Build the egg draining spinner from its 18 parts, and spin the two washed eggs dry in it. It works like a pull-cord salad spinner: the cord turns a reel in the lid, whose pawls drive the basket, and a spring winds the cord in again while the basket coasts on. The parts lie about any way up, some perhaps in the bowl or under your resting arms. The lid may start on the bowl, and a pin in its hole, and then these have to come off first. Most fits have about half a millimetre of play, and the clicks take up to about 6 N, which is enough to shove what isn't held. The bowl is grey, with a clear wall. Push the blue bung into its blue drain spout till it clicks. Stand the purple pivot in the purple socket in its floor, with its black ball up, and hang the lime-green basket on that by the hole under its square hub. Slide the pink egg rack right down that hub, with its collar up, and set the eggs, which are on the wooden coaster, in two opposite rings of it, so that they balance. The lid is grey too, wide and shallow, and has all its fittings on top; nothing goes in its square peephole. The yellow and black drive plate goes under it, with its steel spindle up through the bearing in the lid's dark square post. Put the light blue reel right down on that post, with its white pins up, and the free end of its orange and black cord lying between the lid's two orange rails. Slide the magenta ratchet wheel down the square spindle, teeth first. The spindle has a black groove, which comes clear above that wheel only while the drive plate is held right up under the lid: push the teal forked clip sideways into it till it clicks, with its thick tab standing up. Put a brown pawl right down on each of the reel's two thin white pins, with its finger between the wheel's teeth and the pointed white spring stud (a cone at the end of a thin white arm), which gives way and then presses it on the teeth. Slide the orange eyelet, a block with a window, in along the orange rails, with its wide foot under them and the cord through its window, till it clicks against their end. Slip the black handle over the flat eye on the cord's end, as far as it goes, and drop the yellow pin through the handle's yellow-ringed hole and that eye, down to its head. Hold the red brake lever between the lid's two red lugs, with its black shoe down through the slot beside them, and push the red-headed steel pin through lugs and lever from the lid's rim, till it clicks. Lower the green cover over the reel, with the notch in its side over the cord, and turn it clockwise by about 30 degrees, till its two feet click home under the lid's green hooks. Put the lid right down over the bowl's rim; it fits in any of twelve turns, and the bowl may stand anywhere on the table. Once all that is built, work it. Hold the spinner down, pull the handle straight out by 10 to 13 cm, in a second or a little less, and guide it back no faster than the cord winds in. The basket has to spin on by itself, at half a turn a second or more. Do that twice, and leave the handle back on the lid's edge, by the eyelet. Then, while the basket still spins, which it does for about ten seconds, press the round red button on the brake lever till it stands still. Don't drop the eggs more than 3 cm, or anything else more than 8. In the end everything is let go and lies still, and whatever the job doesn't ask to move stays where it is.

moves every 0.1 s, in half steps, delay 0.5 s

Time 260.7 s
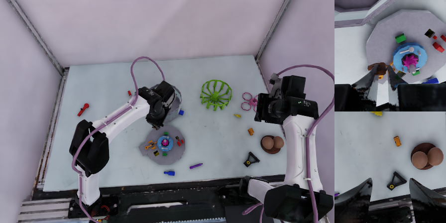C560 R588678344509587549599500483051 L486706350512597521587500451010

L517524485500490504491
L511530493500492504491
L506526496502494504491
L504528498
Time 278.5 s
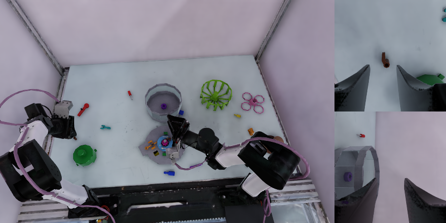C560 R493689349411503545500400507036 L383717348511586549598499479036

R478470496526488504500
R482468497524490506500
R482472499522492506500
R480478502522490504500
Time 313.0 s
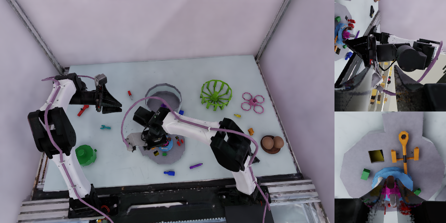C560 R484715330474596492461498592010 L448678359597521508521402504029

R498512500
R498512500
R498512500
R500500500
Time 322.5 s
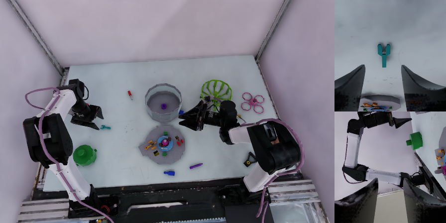C560 R508690350405513528506597475033 L412719359499600501522499598051

R500506500
R500508500
R500508500
R500508500
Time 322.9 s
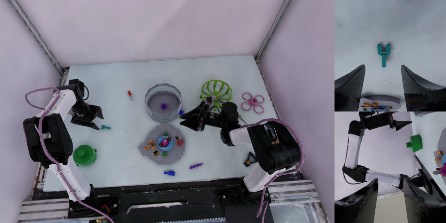C560 R509690350405512530504597477033 L412719359499600501522499598051

R500508500
R500506500
hold
hold
hold
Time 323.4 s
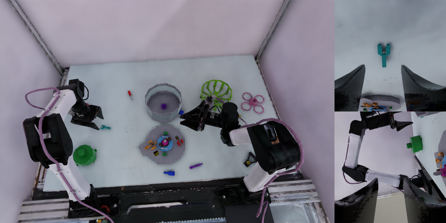C560 R509690350406511531504597478033 L412719359499600501522499598051

L502512500
L502524500
L502534500
L504540498
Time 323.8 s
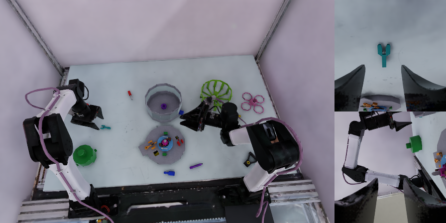C560 R509690350406512531504597477033 L412719359499600501522499598051

L504536498
L504532500502498500500
L502528502
L502524500
L502524500
L502524500
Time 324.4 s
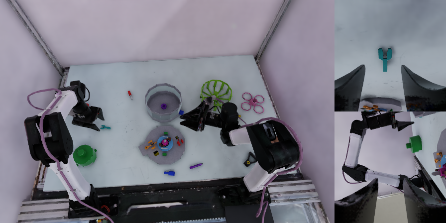C560 R509690350406512531504597477033 L412722358499600500522501598051

L502526500
L502526500
L502522500
L502516500
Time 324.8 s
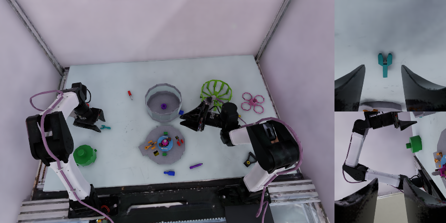C560 R509690350406512531504597477033 L412725358499600500522500598051

L502512498
L502510498
L502510496
L502508498
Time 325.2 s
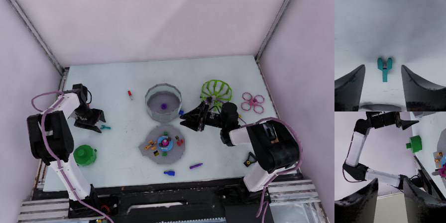C560 R509690350406512531504597477033 L412727358499600500522500598051

L500504500
hold
hold
hold
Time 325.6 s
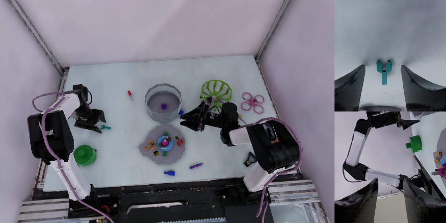C560 R509691350406512531504597477033 L412728358499600500522500598051

L500498500500500500460
L500498498500500500460
L500498498500500500468
L500498498500500500489
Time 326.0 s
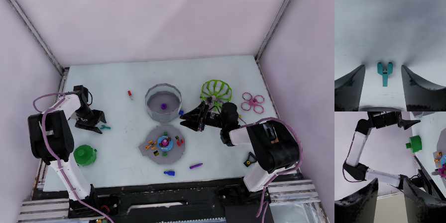C560 R509691350406512531505597477033 L413729358499600501521500598051

L500498498500500500489
L500498498500500500489
R486504503 L500488498
R474506504498498500500 L500478498
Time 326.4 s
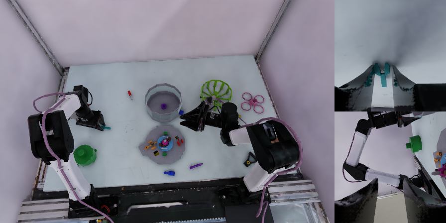C560 R509691350406512531505597477033 L413729358499600501521499598022

R463508507 L514464499508500499490
R457500513 L528448502516500495490
R451488516506498502500 L556440505531502490490
R452482520508500503500 L575436510543502485490
R464480517508500505500 L559450517539500489490
R475480512506500504500 L564454527543500485490
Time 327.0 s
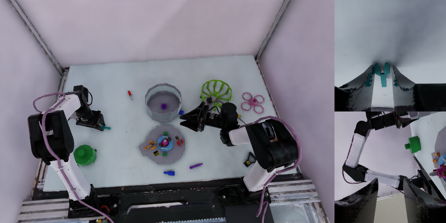C560 R509693351406513531505597474033 L413729358499600501521499598022

R485480509506500504500 L565456535547498484490
R485478507506500504500 L554466528539498487490
R486478505508500505500 L564454531545498486490
R486478505508500505500 L569444544553498484490
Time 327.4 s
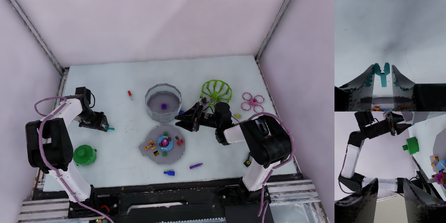C560 R504695352406515530507596474033 L421723355503600509522490597022

R488480505508498505500 L555456537543498487490
R492482503506498504500 L565448535547498484490
R496488502 L569442544554498482490
L555452535543498485490
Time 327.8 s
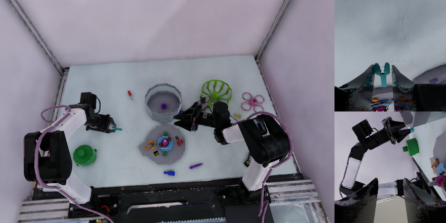C560 R503695352406515530507596473033 L430721354509597524522475594022

L565442535549498484490
L569434546554496480490
R500504498 L553444536547496484490
R500504498 L561438537549496484490
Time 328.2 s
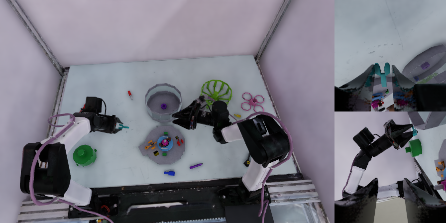C560 R501692353406512530505597476033 L439718355515591539520459589022

R502504498 L562428547556494482490
R502504498 L551436542549494486490
L559430539553494484490
L561422543558492481490
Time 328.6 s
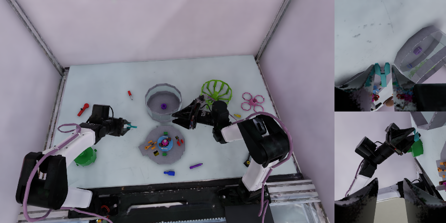C560 R501692353405512530504597476033 L450715354522582552518444581022

L551428540551492484490
L559422539554492480490
L557416543558490481490
L549428538550490482490
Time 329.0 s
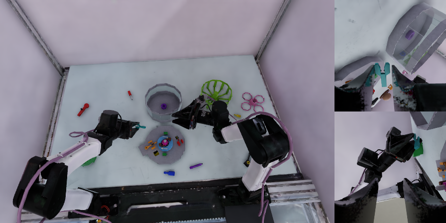C560 R501692353405512530504597476033 L459713354527572564515432571022

L548434532545492484490
L539432535544490481490
L540432531544490481490
L538440527539492483490
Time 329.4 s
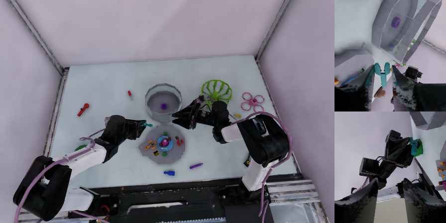C560 R501692353405512530505597476033 L468708355532558575511419558022

L522444526533490487490
L516442527531490486490
L512446523529492488490
L514452521527494488490
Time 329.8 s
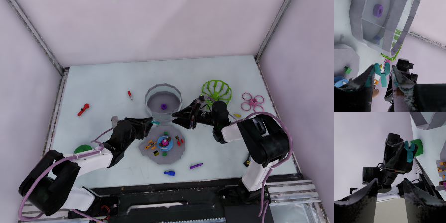C560 R501692353405512530505597476033 L477705356534545582506411546022

L517458517525494490490
L517456515525494490490
L517454513525494490490
L513456515523494490490
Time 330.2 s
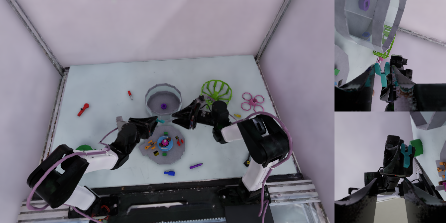C560 R501692353405512530505597476033 L481702357535535587503407537021

L505460516519494491490
L501464516517494493490
L499466514514496495490
L499468514512496495490
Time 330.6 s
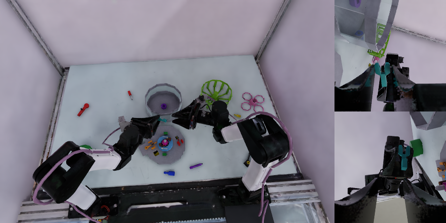C560 R501692353405512530505597476033 L484701357536530589500405531021

L499470512512496495490
L499474512510496497490
L499478510510498497490
L501486508506498498490
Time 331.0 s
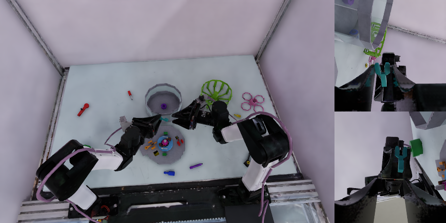C560 R501692353405512530505597476033 L485700358536526590499404528021

L502492506
L502494504
L502496502
L502496502
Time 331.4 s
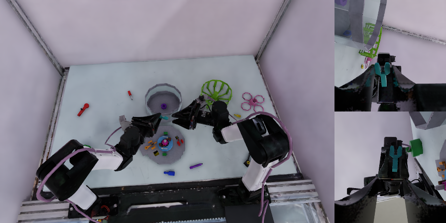C560 R501692353405512530505597476033 L485697358535522591497403525021

hold
hold
R486502505500500496500
R475502508499500492500
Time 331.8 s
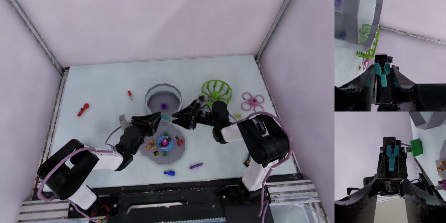C560 R501692353405512530505597476033 L485696359534520592496403523021

R475502510499500492500
R469498512499498492500
R469494516500500494500
R469492516500500494500
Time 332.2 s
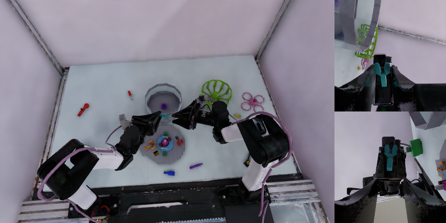C560 R501692353405512530505597476033 L485696359534519592496403522021

R475492514
R477494512
R477496512
R473496512
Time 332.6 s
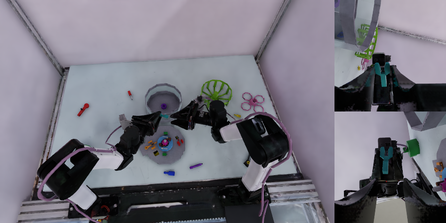C560 R499694353406516529508596475033 L485696359534519592496403522021

R469494512
R475492512
R481488513
R485488511
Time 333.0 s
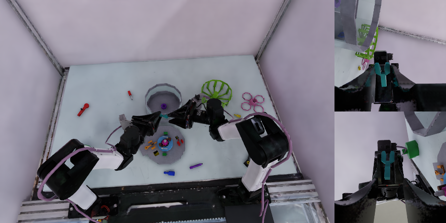C560 R497694354406517529510596475033 L485696359534520592496403523021

R485488509
R487488509
R487488507
R488490505
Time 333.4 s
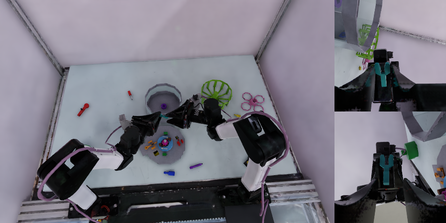C560 R495695355406518529511596474033 L485696359534520592496403523021

R492496503
hold
hold
R502500500498500500467
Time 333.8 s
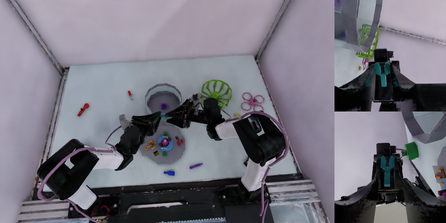C560 R494694355406518529510596475033 L485696359534520592496403523021

R502500500498500502467
R502500500498500502478
R502498500500500502493
R502498500500500502493
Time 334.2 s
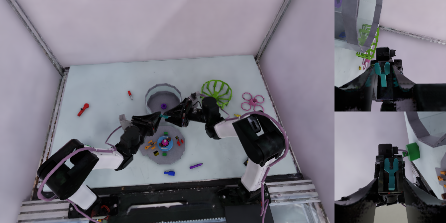C560 R493693356406518529510596475033 L485696359534520592496403523021

R502498500500500502493
L500500500500500500525
L500498500500500500525
L500498500500500500522
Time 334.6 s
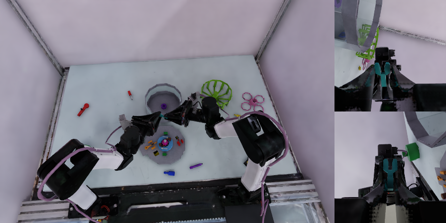C560 R493694356406518529511596475007 L485696359534520592496403523021

R502496500
R502496500
L500504500
L500504500
L500504500
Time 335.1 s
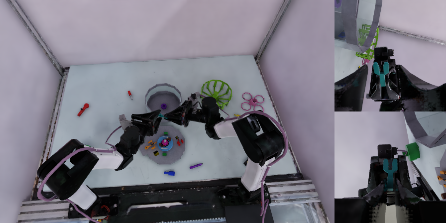C560 R493694356406518529510596473007 L485696359534520592496403523044

hold
hold
L497500492
L493498481
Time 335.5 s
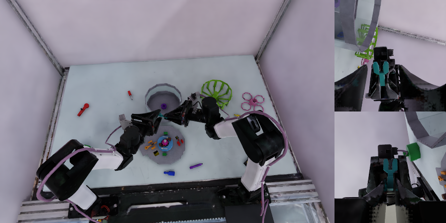C560 R493693356406518529510596474007 L485695359534520592496403523044

L485494459
L479494436
L479504438505506512500
L482512454512508521500
R521504494509502491493 L488522471519512534500
R539508489519504484493 L494524475523518538500
